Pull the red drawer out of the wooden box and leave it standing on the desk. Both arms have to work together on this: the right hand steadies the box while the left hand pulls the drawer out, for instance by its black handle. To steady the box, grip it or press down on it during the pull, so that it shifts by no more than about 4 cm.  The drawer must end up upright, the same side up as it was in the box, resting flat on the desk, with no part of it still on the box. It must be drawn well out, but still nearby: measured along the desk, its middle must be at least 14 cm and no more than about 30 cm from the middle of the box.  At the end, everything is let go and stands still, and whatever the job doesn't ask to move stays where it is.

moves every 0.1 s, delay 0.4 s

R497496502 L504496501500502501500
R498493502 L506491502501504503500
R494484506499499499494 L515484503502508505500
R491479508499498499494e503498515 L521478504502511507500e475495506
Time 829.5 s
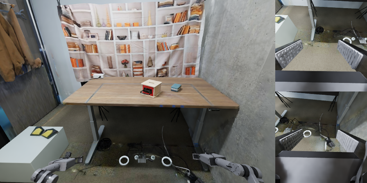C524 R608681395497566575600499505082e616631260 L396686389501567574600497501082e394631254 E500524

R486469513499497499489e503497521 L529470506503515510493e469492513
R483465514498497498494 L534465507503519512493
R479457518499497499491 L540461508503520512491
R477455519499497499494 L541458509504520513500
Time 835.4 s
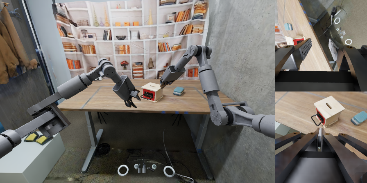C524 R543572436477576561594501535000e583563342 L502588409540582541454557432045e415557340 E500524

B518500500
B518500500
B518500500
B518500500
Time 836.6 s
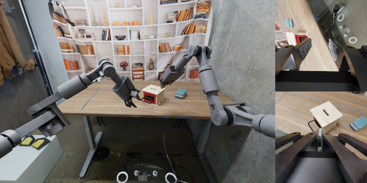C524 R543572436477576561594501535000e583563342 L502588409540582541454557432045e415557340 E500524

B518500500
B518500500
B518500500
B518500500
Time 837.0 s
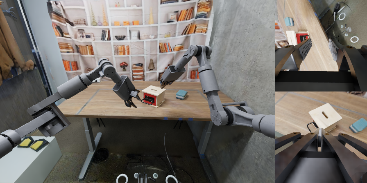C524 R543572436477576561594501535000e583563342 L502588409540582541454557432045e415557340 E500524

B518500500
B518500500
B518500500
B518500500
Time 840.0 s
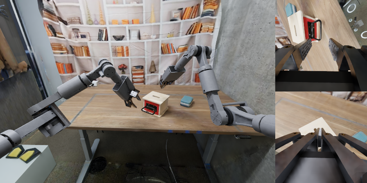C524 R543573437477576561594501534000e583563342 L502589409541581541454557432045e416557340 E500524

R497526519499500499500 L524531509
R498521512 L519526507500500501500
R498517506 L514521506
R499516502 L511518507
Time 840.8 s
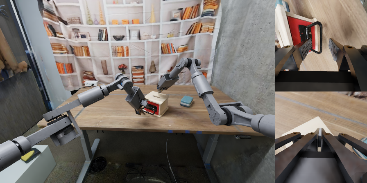C524 R541589450478576561594500534000e582563341 L516608416540582541453557433045e430561336 E500524

R500503499 L501501500500501500460e498495502
R500502499 L499500501501500501467
R500502499 L500500501500500500487
R501503499 L500500500500500500494
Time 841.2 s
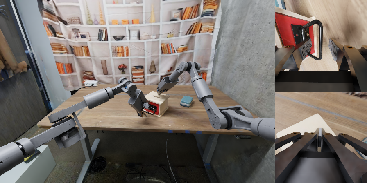C524 R541591451478575562594500534000e582567340 L519613418540582541453557433039e435562335 E500524

R501502499 L500500500500500500494
R500502499 L500500500500500500494
R500503499
R500502499
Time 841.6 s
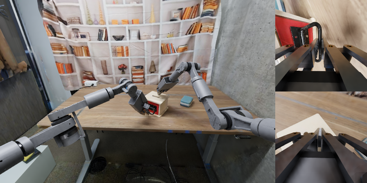C524 R541591451477575563594500534000e582567340 L520613418540582541452557433007e435561335 E500524

R500502499
R501502499
R501502499
R500502499
R500502499
R500503499
R500502499 L496500494
R500502499 L491500488
R501503499 L484500480
R501502499 L479500474
R500502499 L477501471
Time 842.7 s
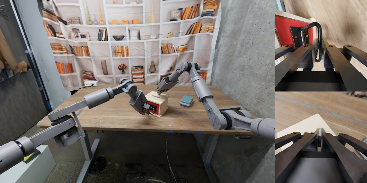C524 R541591451477575563594500534000e582567340 L519613418540582541453557433007e433561335 E500524

R500503499 L476501471
R500502499 L477500471
R500502499 L477500471
R501503499 L476500471
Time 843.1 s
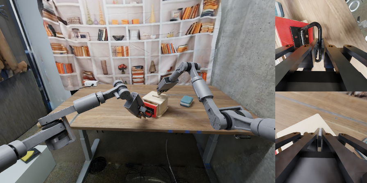C524 R541591451477575563594500534000e582567340 L513613408539582541452557433007e422567336 E500524

R501502499 L476500472
R500502499 L475502484
R500502499 L475503496
R500502499 L476504507
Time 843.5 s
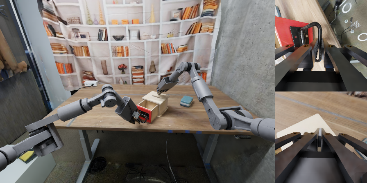C524 R541591451477575563594500534000e582567340 L503613395539582541452556433007e409574335 E500524

R501503499 L478505513
R501502499 L483504512
R500502499 L488502509
R500502499 L494501504
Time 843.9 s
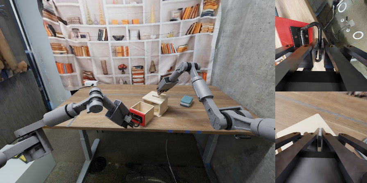C524 R541591451477575563594500534000e582567340 L493615390539582541452556433007e399578333 E500524

R500502499 L498500501
R500503499
R501502499
R500502499
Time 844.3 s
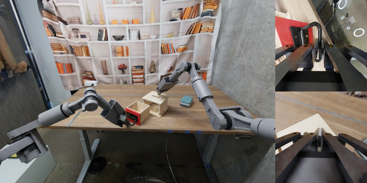C524 R541591451477575563594500534000e582567340 L487616394539582541452556433007e394578333 E500524

R500502499
R500502499
R500502499
R501502499 L500500500500500500535
R500502499 L500500500500500500535
R500502499 L500500500500500500531
R500502499 L500500500500500500512
R500502499
R501503499
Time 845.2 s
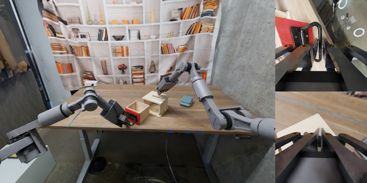C524 R541591451477575563594500534000e582567340 L487616394539582541452556433020e394579332 E500524

R500503499
R500502499
R501493499 L497493498
R500485499 L495486495
R501473495 L492474492
R503463491 L489465489
R504459490 L489464490
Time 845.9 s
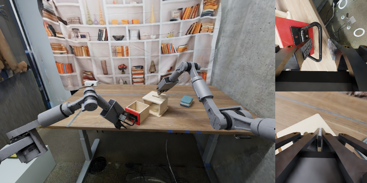C524 R541591451478575562594500534000e582567340 L487615394539582541452557433041e394578333 E500524

R504463488 L490467491
R503474492 L493476494
R502483495 L496484496
R501492497 L498493498
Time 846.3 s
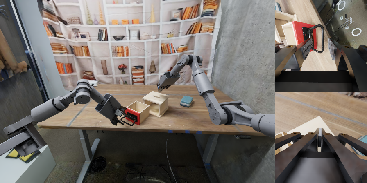C524 R542582447478577560594500535000e582562342 L483604390539582541452556433041e392573334 E500524

R500497500 L499498500
hold
hold
hold
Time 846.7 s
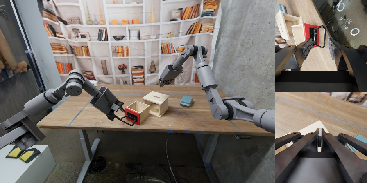C524 R543573443478577561594499535000e582558343 L480595387540582541452557433041e390569336 E500524

hold
hold
hold
hold
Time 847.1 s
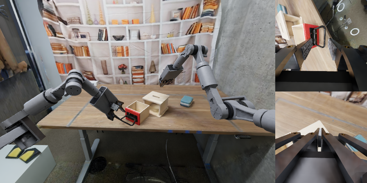C524 R543572443478577561594499534000e582557343 L480595387540582541452557433041e390569336 E500524

hold
hold
hold
hold
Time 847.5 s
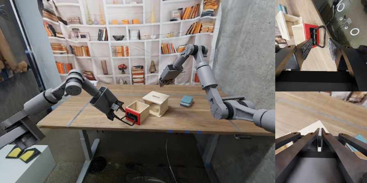C524 R543572443478577561594499534000e582557343 L480595387540582541452557433041e390569336 E500524

hold
hold
hold
hold
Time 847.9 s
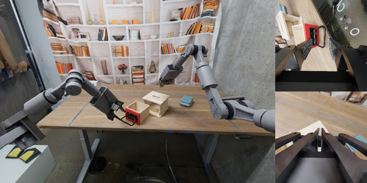C524 R543572443478577561594499534000e582557343 L480595387540582541452557433041e390569336 E500524

done
